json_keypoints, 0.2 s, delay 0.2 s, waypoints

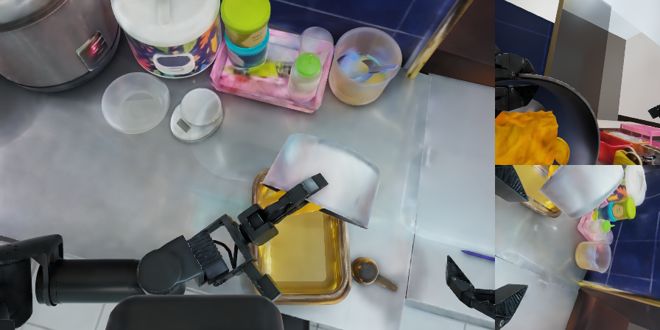R 263 -447 304, 75 29 -60, 37 -93 0, 103. L 352 -164 331, 61 -78 17, 1 -21 -98, 8. Camera 141 -48 1115, 29 2 -96, 8 -100 0
{"right": {"points": [173.3, -482.2, 375.1, 240.5, -389.9, 303.3, 285.5, -504.4, 303.7]}, "left": {"points": [278.8, -70.4, 311.3, 351.7, -166.5, 317.9, 351.5, -160.7, 345.0]}}

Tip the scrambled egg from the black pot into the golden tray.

{"left": {"points": [253.0, -56.1, 308.1, 317.7, -154.0, 334.9, 314.7, -148.8, 353.9]}}
